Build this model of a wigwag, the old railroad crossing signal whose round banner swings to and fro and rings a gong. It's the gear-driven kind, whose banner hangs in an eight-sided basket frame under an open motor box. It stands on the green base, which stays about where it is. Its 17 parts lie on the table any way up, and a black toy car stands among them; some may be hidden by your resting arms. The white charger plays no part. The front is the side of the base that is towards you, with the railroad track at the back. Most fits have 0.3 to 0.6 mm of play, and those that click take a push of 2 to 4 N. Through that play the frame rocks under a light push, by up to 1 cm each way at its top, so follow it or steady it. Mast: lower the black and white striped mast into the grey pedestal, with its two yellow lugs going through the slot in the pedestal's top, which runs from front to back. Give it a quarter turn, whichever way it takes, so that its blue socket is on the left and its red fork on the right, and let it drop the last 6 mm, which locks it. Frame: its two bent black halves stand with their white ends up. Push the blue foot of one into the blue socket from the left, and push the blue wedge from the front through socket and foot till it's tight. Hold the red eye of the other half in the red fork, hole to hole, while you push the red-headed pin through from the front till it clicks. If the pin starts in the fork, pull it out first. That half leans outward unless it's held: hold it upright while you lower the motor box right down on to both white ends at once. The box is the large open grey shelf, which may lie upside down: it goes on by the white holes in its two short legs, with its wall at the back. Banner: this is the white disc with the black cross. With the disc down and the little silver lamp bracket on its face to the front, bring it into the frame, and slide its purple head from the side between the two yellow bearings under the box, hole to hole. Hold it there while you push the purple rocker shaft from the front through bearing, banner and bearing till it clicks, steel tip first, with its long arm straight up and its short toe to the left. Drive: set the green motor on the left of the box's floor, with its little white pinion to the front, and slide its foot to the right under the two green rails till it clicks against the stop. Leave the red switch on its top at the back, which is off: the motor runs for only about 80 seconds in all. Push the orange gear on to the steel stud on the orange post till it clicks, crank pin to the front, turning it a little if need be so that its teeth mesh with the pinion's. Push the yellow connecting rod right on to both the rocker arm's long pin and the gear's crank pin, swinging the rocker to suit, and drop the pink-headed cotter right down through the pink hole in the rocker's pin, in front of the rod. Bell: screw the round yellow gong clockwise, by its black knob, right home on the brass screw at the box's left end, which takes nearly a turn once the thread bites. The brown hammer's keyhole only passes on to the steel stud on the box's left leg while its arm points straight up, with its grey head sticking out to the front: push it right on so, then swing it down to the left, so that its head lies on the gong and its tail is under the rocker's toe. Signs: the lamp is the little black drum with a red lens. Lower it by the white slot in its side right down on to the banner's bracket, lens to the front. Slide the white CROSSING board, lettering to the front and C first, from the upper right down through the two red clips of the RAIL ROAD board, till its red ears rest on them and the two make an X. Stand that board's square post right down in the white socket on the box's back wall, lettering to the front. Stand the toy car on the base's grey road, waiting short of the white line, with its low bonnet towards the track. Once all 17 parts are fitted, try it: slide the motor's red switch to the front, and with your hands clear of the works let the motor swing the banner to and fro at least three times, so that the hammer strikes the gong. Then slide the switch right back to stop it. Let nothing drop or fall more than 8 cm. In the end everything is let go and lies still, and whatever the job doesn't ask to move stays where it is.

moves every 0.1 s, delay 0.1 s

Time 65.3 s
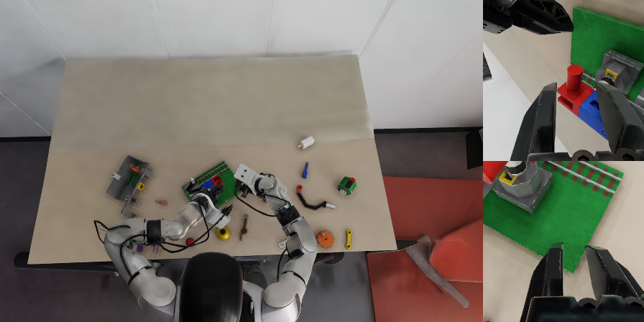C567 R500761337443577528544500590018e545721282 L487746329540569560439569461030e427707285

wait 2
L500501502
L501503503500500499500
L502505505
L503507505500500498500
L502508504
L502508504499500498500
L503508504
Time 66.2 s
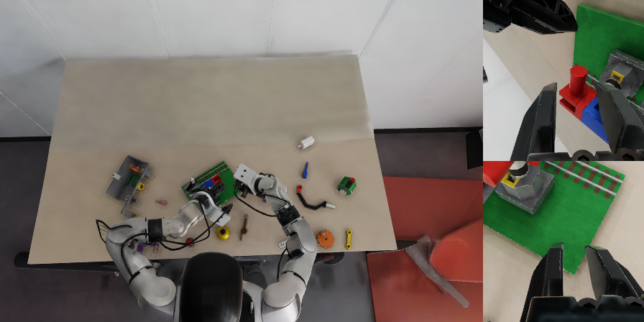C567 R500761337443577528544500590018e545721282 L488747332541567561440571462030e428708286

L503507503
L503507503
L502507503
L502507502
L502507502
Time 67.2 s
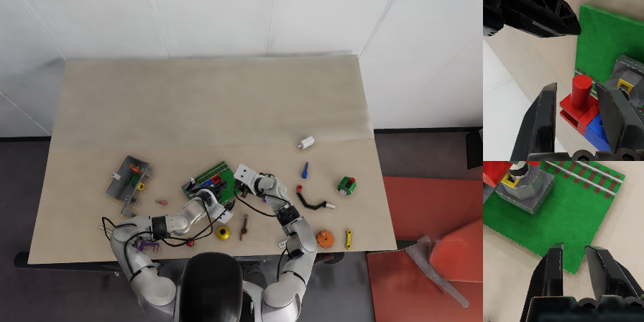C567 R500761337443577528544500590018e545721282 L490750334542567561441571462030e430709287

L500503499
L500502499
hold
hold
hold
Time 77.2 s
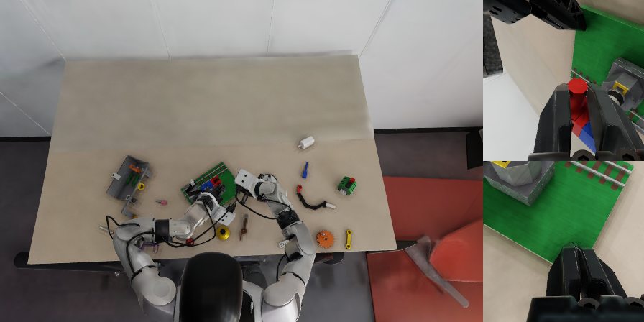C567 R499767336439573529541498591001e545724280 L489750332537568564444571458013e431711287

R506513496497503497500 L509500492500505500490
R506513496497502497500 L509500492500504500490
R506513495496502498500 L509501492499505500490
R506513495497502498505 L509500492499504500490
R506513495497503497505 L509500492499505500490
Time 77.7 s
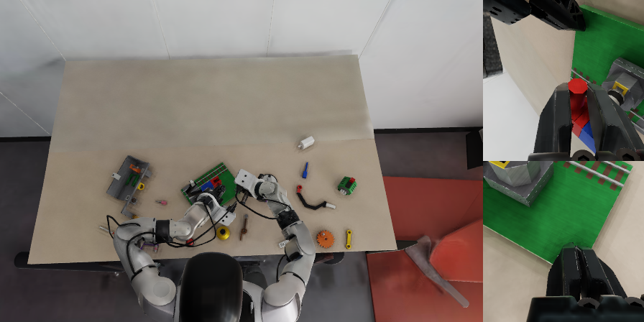C567 R499767336439573529541498591001e545724280 L489750332537567564444571458013e432711287

R506513495496502497500 L509500492499505500490
R506513495496502497500 L509500492499505500490
R506514495496502497500 L510501492499505500490
R506513495497502497500 L510501492499505500490
R506513495497502497500 L509500492499505500490
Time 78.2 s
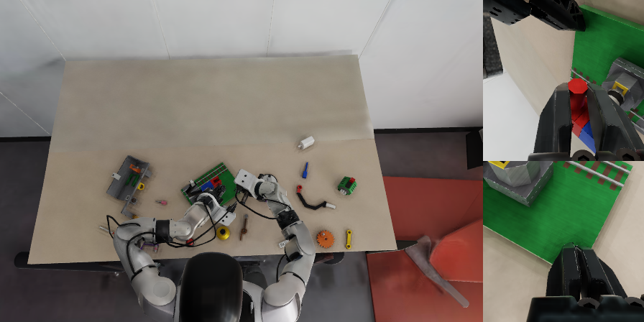C567 R499767336439573529541497591001e545724280 L489750332537567564444571458013e432711287

R506513495497502497500 L508502493499505500490
R506513495496503497500 L509503494499505500490
R506513495496503497500 L510503494499505500490
R506513495496502498500 L510504494499504500490
R506513495496502498500 L510503493499504499490
R506513495496502498500 L510503492499504500490
R506513495496503497500 L510503490499504500490
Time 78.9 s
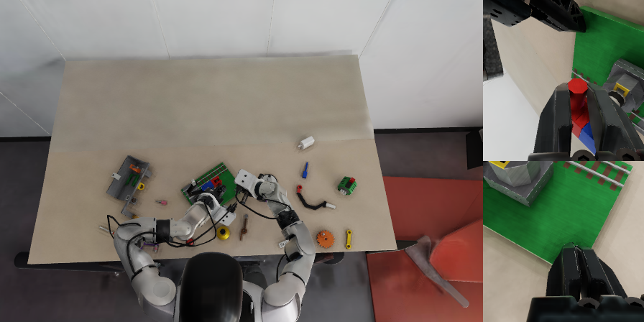C567 R499767336439573529540497591002e544724280 L490750332537567564443571458013e432711287

R506513495496503497500 L511503490499504500490
R506513495496503497500 L511503489499504500490
R506513495496502497500 L512503488499505500490
R506513495496502497500 L513503487499506500490
R506513495496502497500 L514503486498506500490
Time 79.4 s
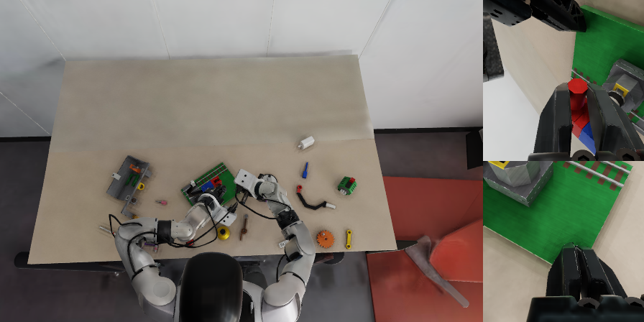C567 R499767336439574529541498591002e544724280 L491751331538567564443571458013e433711288

R506513495497502497500 L511503489499504500490
R506513495497503497500 L509503491
R506513495497503498500 L508503492500503500490
R506513495496502498500 L507503493499504500490
R506513494496502498500 L506503494499504500490
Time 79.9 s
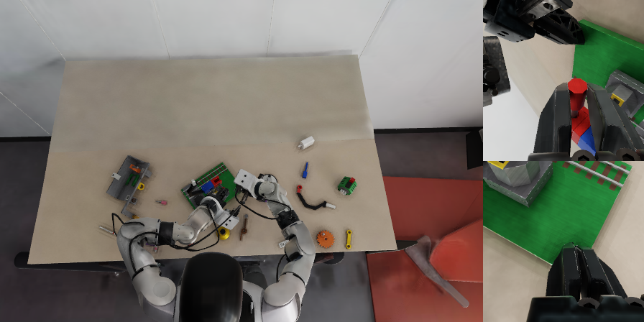C567 R499767336439573530541497591002e544725280 L492751329538567564444571458013e433712288

R506514494496502497500 L507503494499504500490
R506513494496502497500 L506503494499503500490
R507513495496502497500 L506503495
R506513495496502497500 L505502495
R506513495496502497500 L505502495
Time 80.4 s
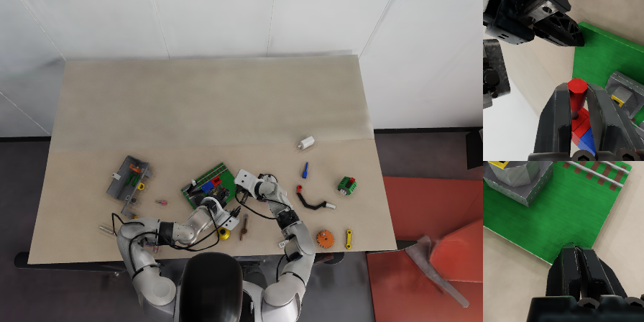C567 R499767336439573529541497591002e544725280 L493751329538567563443571459013e433712288

R506513495496502497500 L505502495
R506513495497503497500 L505502496
R506513495497503497500 L504502496
R506513495497502497500 L504502496
R506513494496502498500 L504502496
R506513494496502498500 L504502496
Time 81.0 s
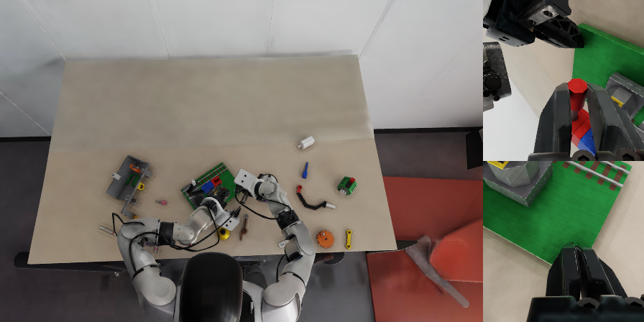C567 R499767336439574530541497591002e544725280 L493751328539567563443571459013e434712288

R506513494496502498500 L504501496
R506513494496502497500 L504501495500503500490
R506513494496502497500 L505501494500503500490
R507514494496502497500 L505501493
R506513495496502498500 L499502496
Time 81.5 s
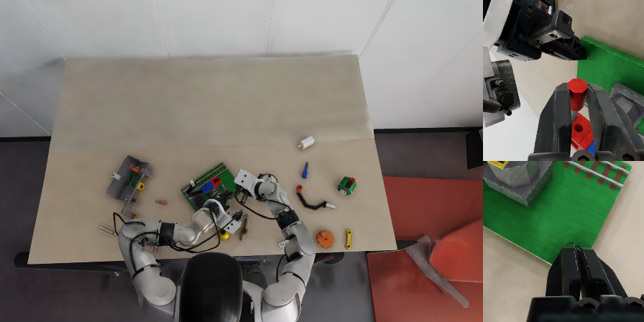C567 R499767336439574530541497591002e544725280 L496750326543567560442572462013e434712288

R506513494496502498500 L497502497
R506513494496502497500 L498502496
R506513494496502497500 L497502496499498502490
R506513494496502497500 L496502498
R506513494496502498500 L495502500
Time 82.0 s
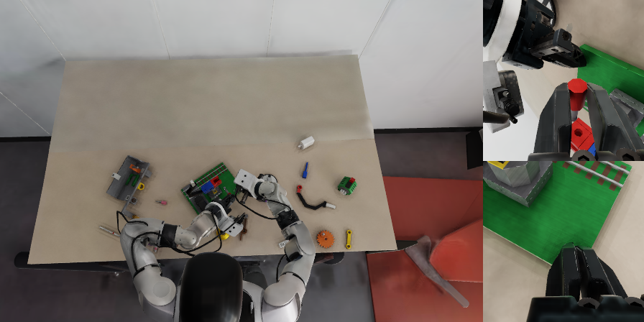C567 R499767336439573530541497591002e544725280 L497750324543567560442572462013e435713289

R506513494496502498500 L495502501
R506513495496502498500 L495502502
R506513494496502497500 L495502502
R506513494496502497500 L495502502
R506513494496502497500 L495502501
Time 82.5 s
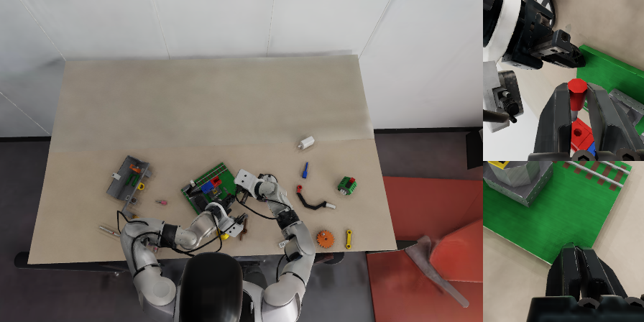C567 R499767336439573530541497591002e544725280 L497750324543568560442571461013e435713289

R506513494496502498500 L496501502
R506513495496502497500 L498501501
R506513494496502497500
R507514494496502497500
R506513495496502498500
R506513495496502498500
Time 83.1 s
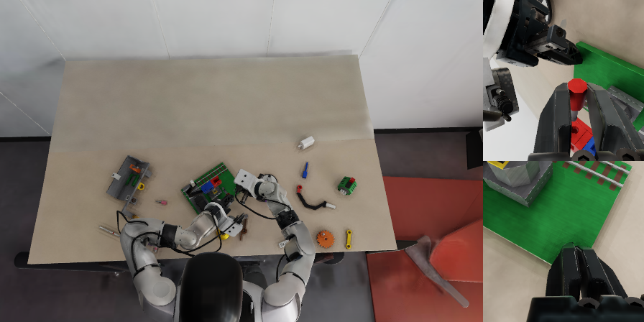C567 R499767336439574530541497591002e545724280 L496751324541568561441571461013e435713288

R506502496496503497524 L492500492500500496490
R506492497496503497524 L484501483499500492490
R510482498496505497513 L481500476497502486490
R510472499497505499500 L485496475496504482490
R515468498499507501500 L485497478494505481490
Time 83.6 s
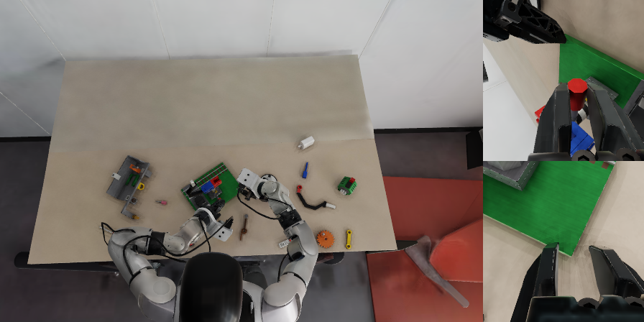C567 R504765335446579529547500588025e547723280 L488752320545566560449575458013e426713282

R522470496499509501500 L487496480494505481490
R519478496500508502500 L492496485496504485490
R520484495500508502500 L490496489499503488490
R526487495500509501500 L484496491502501490490
R529488495500510500500 L479498492502500491490
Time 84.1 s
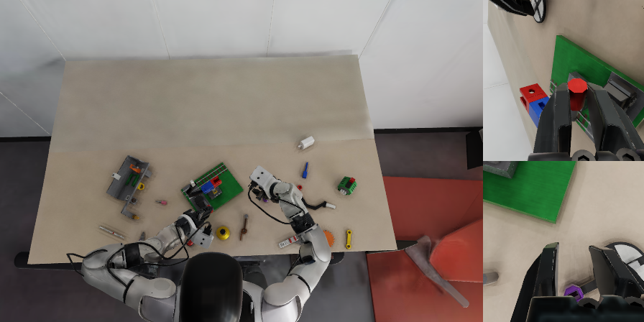C567 R516758333452582533559502581025e554720276 L480751314560557556463582456013e414708268

R529490495500510500500 L481497493506500494490
R531492495500511501500 L481496496509499498490
R531493496500511500500 L481496497510498501490
R531495497501511500500 L482497497511498503490
R533497496501511500500 L483497498512497504490
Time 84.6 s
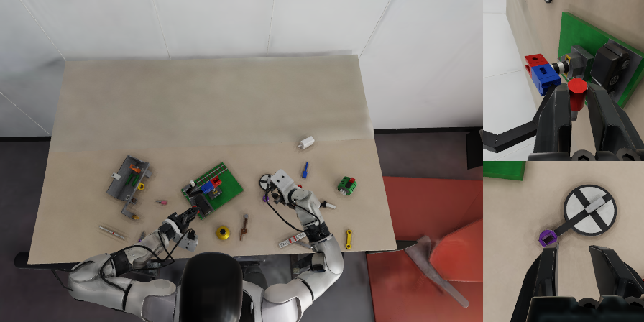C567 R533757329463585538574502567025e562718269 L469749314560546565466589468013e411701260

R532499496501511500500 L484498498511497505490
R530499498501510500500 L491499497506498503490
R527500499501509500500 L496501497
R525501500501508500500 L499503496
R518500501502506500500 L499504496
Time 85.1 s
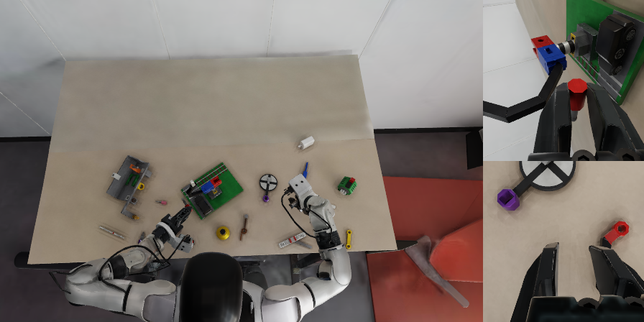C567 R547760325472587540584502554025e565718264 L465747315556541572463590478013e411699258

R515500502502505500500 L500504496
R513499502502504500500 L499504496
R512499502502504500500 L499503496
R510499502502503500500 L500502497
R509499502503502500500 L500502498
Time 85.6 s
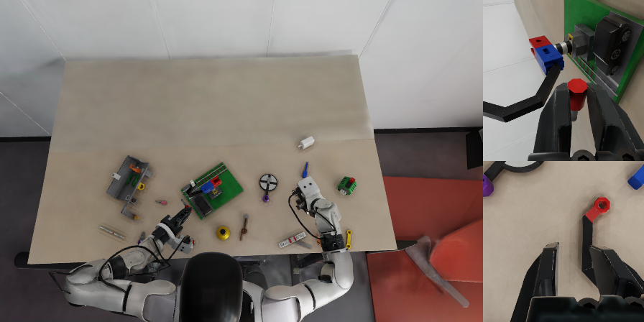C567 R552762324475588541587502549025e566718262 L465748314556542572463590477013e411699258

R509498502503502500500 L500501500
R509498502503502500500
R508498503502503499500
R506497503
R504496503
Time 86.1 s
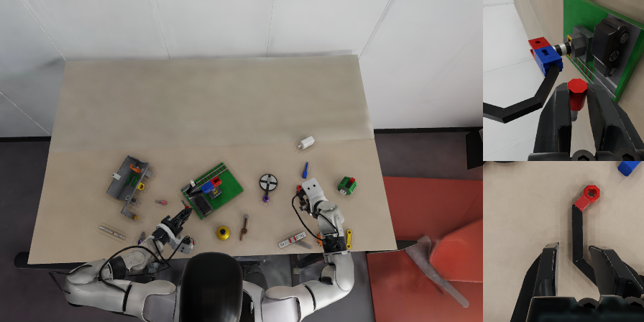C567 R556764323477588541589502545025e566718261 L465748314556542571463590476013e411699258

R501495504
R501495504
R501495504
R501496504
R500497502
R500498502
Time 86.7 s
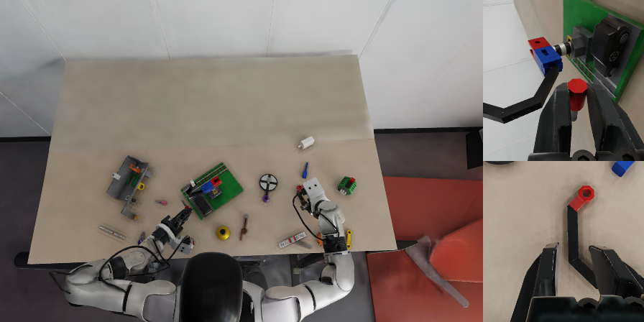C567 R556763324478588543589501545025e566718261 L465748314556542571463590476013e411699258

hold
hold
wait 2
R499503501
R498506502
R498507502
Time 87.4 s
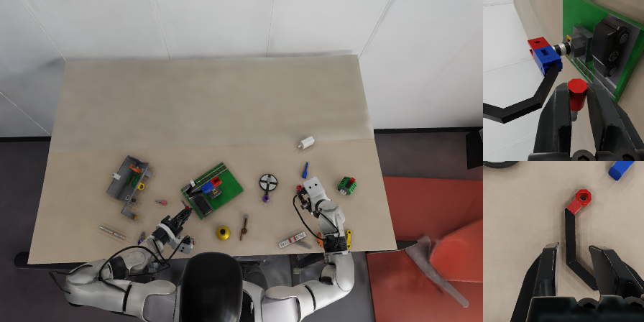C567 R556763325478587544589500545025e566718261 L465748314556542571463590476013e411699258

R497508502
R497508503500499501500
R496507502
R496508502
R495508503
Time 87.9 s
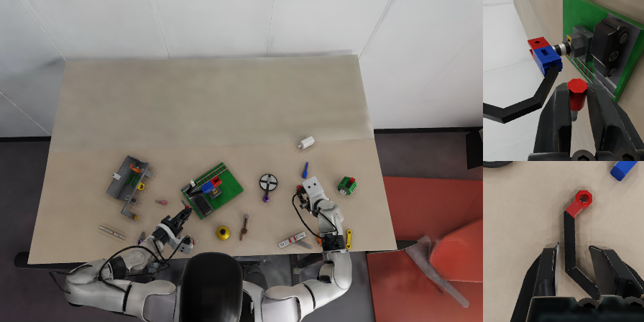C567 R556765326477587544589501545025e565720262 L465748314556542571463590476013e411699258

R496507502
R497507502
R497507502
R497507502
R497506502
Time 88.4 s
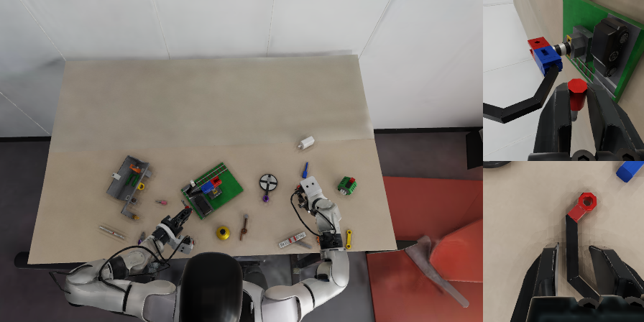C567 R555767327477587544589501545025e564721263 L465748314556542571463590476013e411699258

R497505501
R497505501
R497504500
R497502500
R497501500
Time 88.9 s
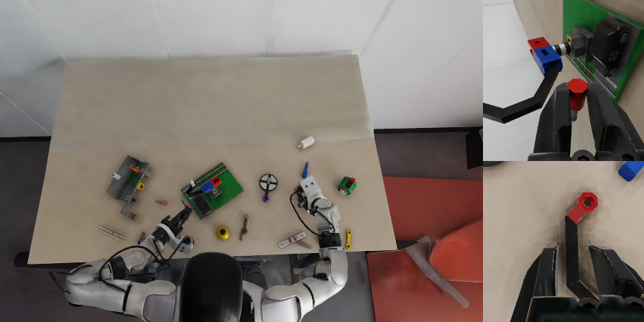C567 R555769328477587544589501545025e563721264 L465748314556542571463590476013e411699258

R497502500
R497502499
R498501499
hold
hold
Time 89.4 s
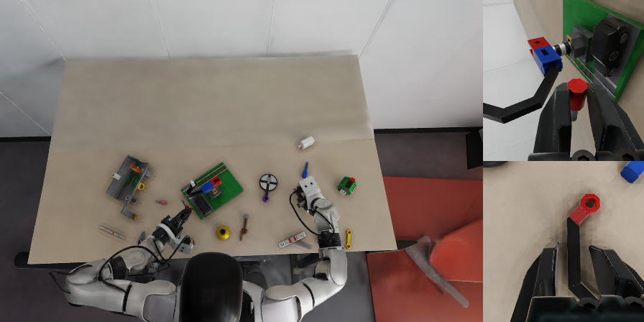C567 R555769328477587544589501546025e563721264 L465748314556542571463590476013e411699258

R500501499500500500475
R500501499500500500475
R500501500500500500488
R500501500500500500491
R500501499499500501491
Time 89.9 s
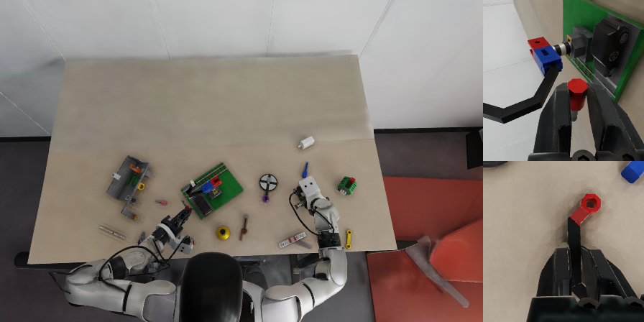C567 R554769328477587544589501546010e563721264 L465748314556542571463590476013e411699258

R500501499499500501491
hold
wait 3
R500491499501499499491
R499481499502498498491
R498477498505494496491
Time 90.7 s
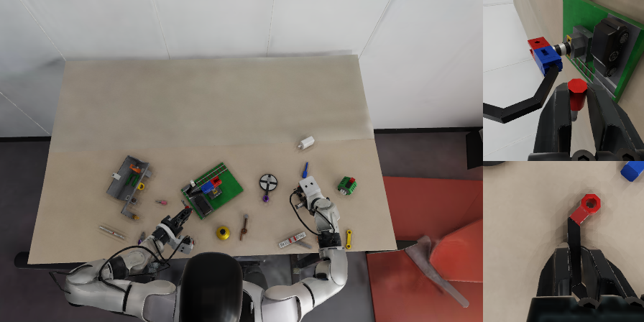C567 R555768327477588543589500546010e564721263 L465748314556542571463590476013e411699258

R498477500509491496491
R496482500512488494491
R494484501515485493491
R493485503517484491491
R494485505518483490491
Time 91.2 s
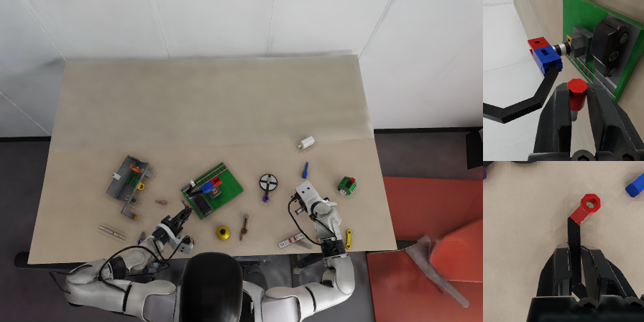C567 R553764324476584548580489559010e567719258 L465748314556542571463590476013e411699258

R492484506518483490491
R492485505518483490491
R492485505518483490491
R491486506518483490491
R491485507518483489491
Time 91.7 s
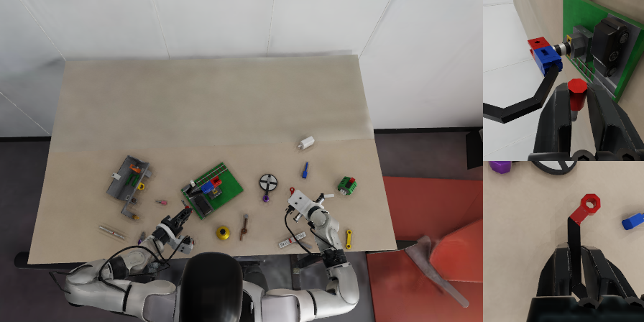C567 R550761324474576559561465571010e568719252 L465748314556542571463590476013e411699258

R490487506517483489491
R489489504516483489491
R488490504516483490491
R489490504516483490491
R488491504516483490491
